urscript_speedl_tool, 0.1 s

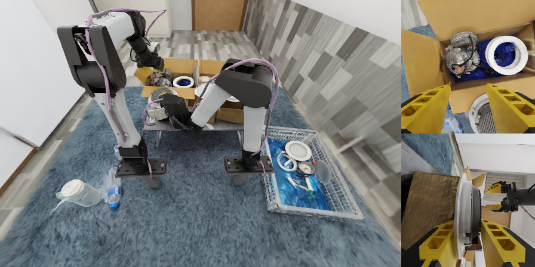R -161 405 508, -48 12 87, -14 -99 6, 30. L -228 341 669, 10 89 44, 98 -1 -22, 59. Camera 799, 1 79 61, 100 -2 0

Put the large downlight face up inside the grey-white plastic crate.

speedl(in_tool([0.000, 0.000, 0.000, 0.00, 0.00, 0.00]), a=5) # right
rq_move(255) # right
speedl(in_tool([0.000, 0.000, 0.000, 0.00, 0.00, 0.00]), a=5) # left
rq_move(94) # left
